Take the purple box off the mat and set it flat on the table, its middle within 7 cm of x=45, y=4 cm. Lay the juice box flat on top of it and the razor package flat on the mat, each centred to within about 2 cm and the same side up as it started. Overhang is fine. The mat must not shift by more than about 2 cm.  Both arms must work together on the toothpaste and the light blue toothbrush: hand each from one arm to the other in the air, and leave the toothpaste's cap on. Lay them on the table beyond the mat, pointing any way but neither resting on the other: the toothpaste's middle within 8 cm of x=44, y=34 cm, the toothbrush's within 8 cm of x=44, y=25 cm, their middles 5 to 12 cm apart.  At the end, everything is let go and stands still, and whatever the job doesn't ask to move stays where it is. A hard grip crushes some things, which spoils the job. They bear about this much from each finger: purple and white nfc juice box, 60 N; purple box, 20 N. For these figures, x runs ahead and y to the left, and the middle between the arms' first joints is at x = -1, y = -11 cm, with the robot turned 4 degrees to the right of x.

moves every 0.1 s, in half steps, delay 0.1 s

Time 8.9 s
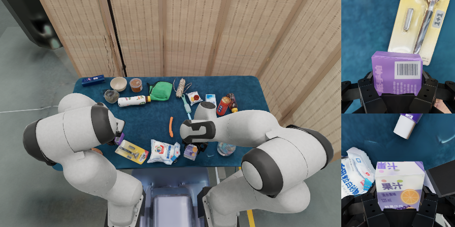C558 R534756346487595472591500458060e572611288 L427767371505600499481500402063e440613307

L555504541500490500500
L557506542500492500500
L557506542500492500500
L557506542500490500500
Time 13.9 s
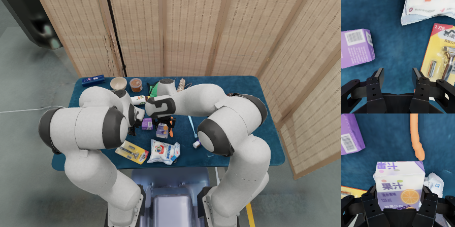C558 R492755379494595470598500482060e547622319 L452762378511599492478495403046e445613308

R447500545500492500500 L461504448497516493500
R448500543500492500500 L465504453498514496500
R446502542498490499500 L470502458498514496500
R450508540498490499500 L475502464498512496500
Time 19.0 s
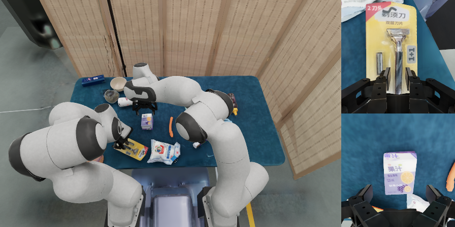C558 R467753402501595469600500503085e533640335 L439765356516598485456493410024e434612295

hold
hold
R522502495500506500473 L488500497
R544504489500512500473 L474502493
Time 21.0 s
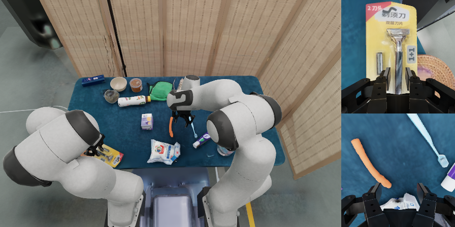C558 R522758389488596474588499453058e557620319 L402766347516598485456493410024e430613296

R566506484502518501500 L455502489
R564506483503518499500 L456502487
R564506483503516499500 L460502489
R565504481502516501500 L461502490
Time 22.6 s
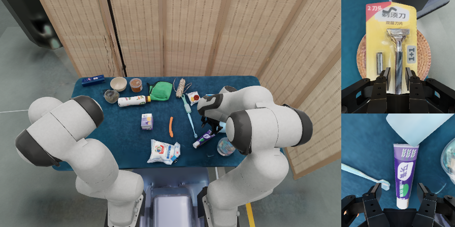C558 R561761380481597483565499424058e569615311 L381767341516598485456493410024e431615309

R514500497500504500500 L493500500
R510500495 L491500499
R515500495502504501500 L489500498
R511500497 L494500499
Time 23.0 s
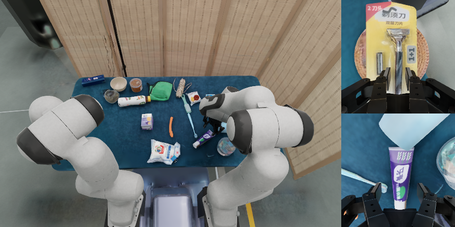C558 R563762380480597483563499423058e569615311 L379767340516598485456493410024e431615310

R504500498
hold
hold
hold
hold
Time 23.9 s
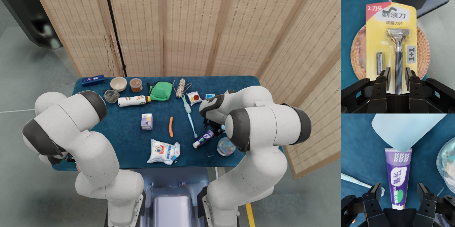C558 R563767378480597484563500422058e568616314 L379771340516597484456493411024e431617316

R489546495 L498500503502500501522
R492538498 L498500499502500501522
R496524500 L502500501500500500522
R497514501 L502500501500500500514
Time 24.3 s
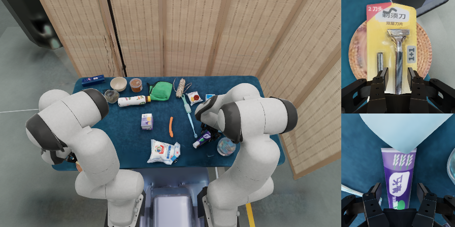C558 R561777377480597484563500422058e565620322 L379773340516597484456493411041e431618319

R499506502500500500460 L500494500500500500505
R499504502500500500460 L499488502
R500504500500500500460 L499478502
R502502501500500500460 L500474500
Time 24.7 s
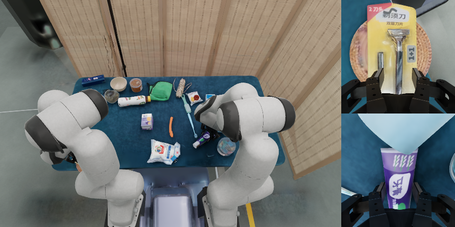C558 R561777377480597484563500422043e565620323 L378771341516598484456493411046e431617317

R500502500500500500460 L500470500
R500502500500500500460 L500468500
R495476497500500500460 L499466502
R489450491 L500466500
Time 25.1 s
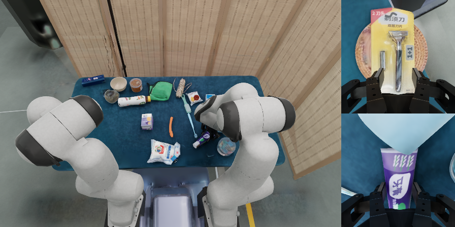C558 R561777377480597484563500422042e565620322 L378765341516598485456493411046e430615308

R483430485 L498474499
R486436484 L500480500
R491454488 L498488499
R494464491 L500490500
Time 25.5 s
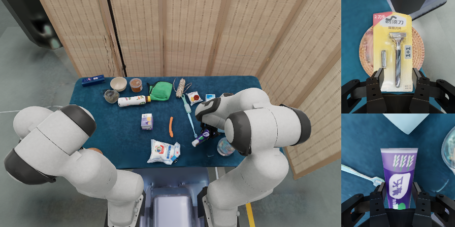C558 R558765375480597484563501422042e568615310 L377760341516598485456493411046e429613298

R496478495 L500494500
R497480493 L501496498
R497482493 L501494498
R496476495 L500494500
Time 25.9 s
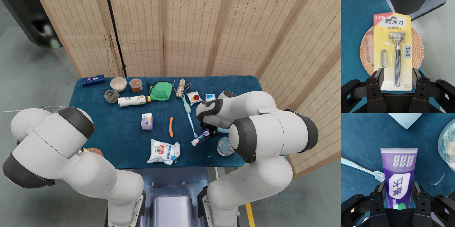C558 R557761374480597484563500422042e569613305 L377759341516598484456493411046e428613296

R496480495 L500494500
R498484496
R496484495 L501496498
R496482495 L500494500
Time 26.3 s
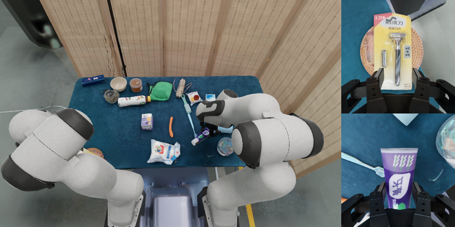C558 R556757373480597484563500422042e570612301 L377758341516598484456493411046e428613295

R497484493 L500494500
R498492496
R499496497
hold
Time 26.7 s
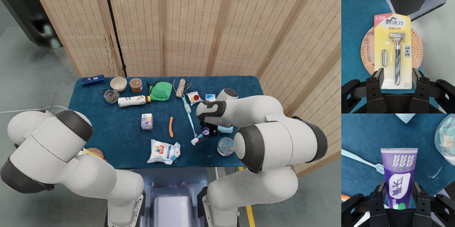C558 R556755373480597484563500422042e571612298 L377757342516598485456493411046e428613294

hold
R490496505 L521496508501494498514
R478494510498502499490 L541492518502490497514
R465494516498504499490 L557488526501486494511
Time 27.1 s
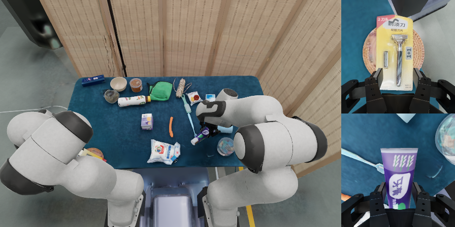C558 R554755373480597484563500422042e571612299 L380757343517597485458494409053e428613292

R459496517 L557486526500484496500
R461494518499504502490 L558486528500486496500
R461494518499506502490 L562486529501486494500
R461494518 L561488526501484494500
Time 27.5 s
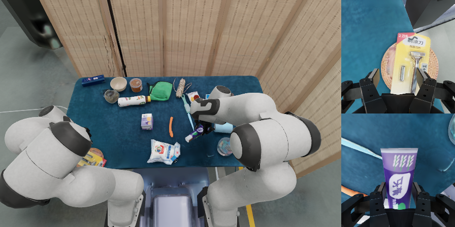C558 R546754377480597484560500420042e569612301 L392754349522597488468495405060e428613285

R459494517500504500490 L562486529501484494500
R459494517 L562486529501484494500
R461494518500504500490 L561486530501484494500
R461494518500506500490 L561488530501484494500
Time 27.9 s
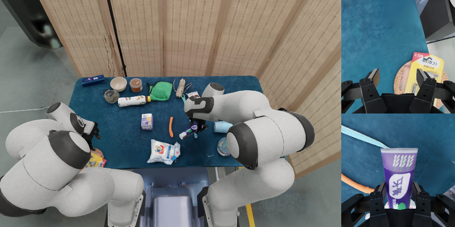C558 R538753380479597485558500419042e566613303 L404751354527596492480497402060e429613279

R461494518 L564488530501486494500
R461494518500504500490 L562488529501486494500
R461494518 L561488530503484495500
R461494518500504500490 L561488530503484495500
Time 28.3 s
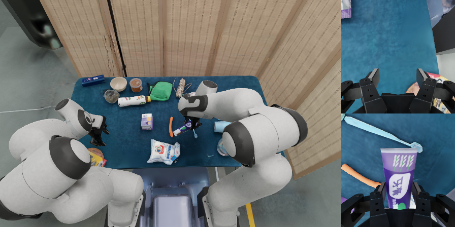C558 R530752384479597486556500417042e564614306 L417748360532595496491499400060e429614277

R459492517500506500490 L564488530501484494500
R461494518 L562488529501484494500
R461494518499504502490 L561488530503484495500
R461496518499506502490 L561488530503484495500
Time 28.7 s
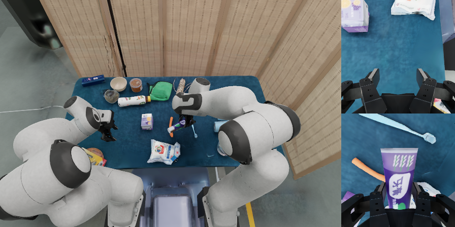C558 R522750388478597486553500415042e562615309 L430745367536593501503500400060e428614275

R461494518 L562488529501484494500
R459494517498504499490 L561488530501484494500
R461494518 L562488529501484494500
R465494519500504500490 L562488529501484494500
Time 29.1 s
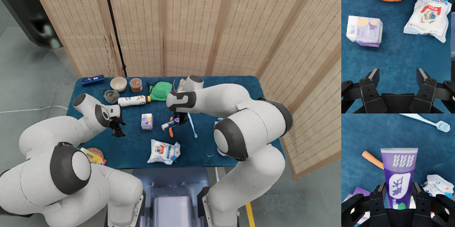C558 R513750391478597487551500414042e559616312 L442742373539592506515500401060e428614275

R466492517 L562488529501484494500
R468494513500504500490 L561486530503484495500
R468494513 L561488530503484495500
R473496514498502499490 L559490527501486494500
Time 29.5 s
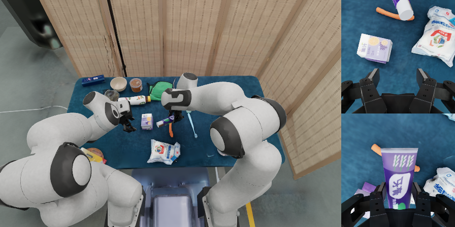C558 R506748394477597487548500413042e557617314 L455739379542590512527501404060e428614277

R476494513500504500490 L559490527501486494500
R479496511 L552490527500486496500
R480496509 L544492524502488497500
R487498506 L522498514501494498500
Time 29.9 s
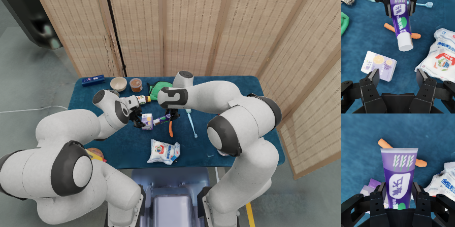C558 R501748397477596488547500412042e555619316 L468736385544588518537500407060e428613280

R489498507499502497490 L519498512501494498500
R490496505 L523496512499492497500
R490496505 L525498513501494498500e518496513
R491496504 L518502509501496498500e518496513
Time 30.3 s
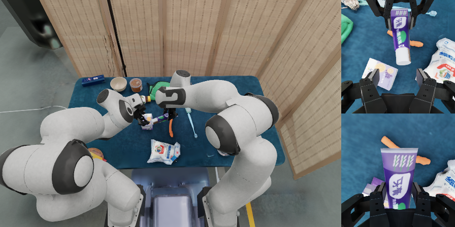C558 R499747398478597488546500411042e554619317 L471735387545587520541500409060e429613282

R493498503 L511500509
R492498505500502500490 L512498507501496498500
R493498503 L512500507
R493498503 L513502506
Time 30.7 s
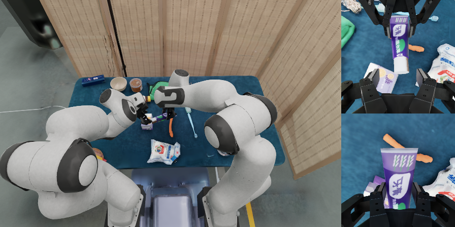C558 R497747399477597488546500411042e553620318 L474734388545587521543500410060e431612283

R492496505 L512500507500496500500
R490498505 L514498508
R495498504 L509502505
L502504504
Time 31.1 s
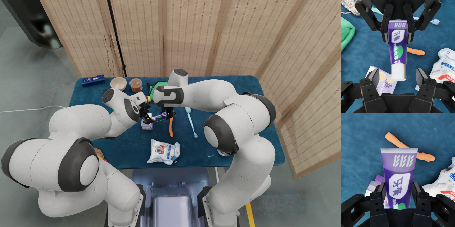C558 R496747399477597488545500411042e553620318 L477734389545587522544500410060e432612284

hold
hold
hold
L512514507
L523528512
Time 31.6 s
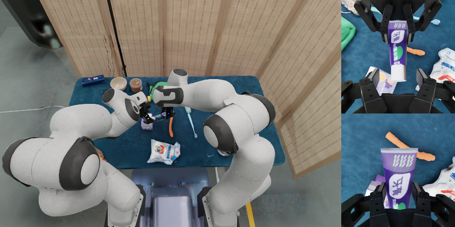C558 R496747399477597488545500411042e553620319 L477734390545587522544500410060e433612286

L528536515
L524530515
L513514510
L510514506
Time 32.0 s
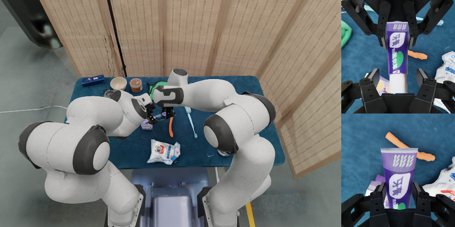C558 R496747399477597488545500411042e553620319 L482740392544587522544500410060e438611295

L509516505
L510518506
L509514505
L505510503
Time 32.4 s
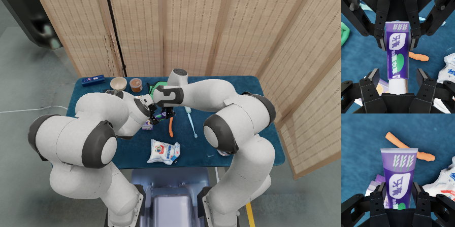C558 R496747399477597488545500411042e553620319 L484743393545587522544500410060e441612299

L505512503
L505510503
L505508503
L503506502
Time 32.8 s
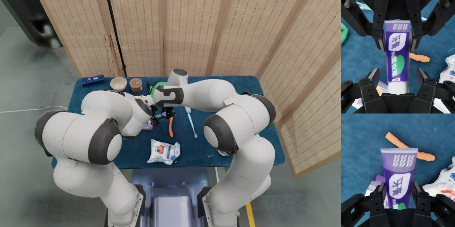C558 R496747399477597488545500411042e553620319 L485746393545587522544500410060e444612302

L502504504500500500460
L503504502500500500460
L502502501500500500460
L501502498500500500460
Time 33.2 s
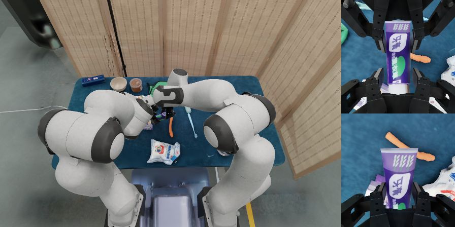C558 R496747399477597488545500411042e553620318 L485746394545587522544500410042e445612303

L500500500500500500462
L500500500500500500464
L498500499500500500464
R498500499500500500517 L500500500500500500464
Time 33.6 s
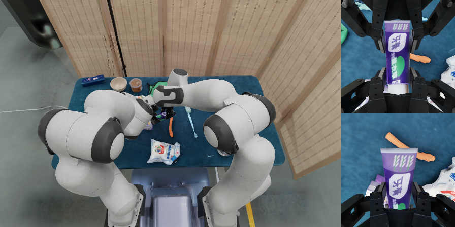C558 R496747400477597488545500411041e553620318 L485746394545587522544500410036e445612303

R500498500500500500517
R500498500500500500517
R500498500500502500511
R506488501
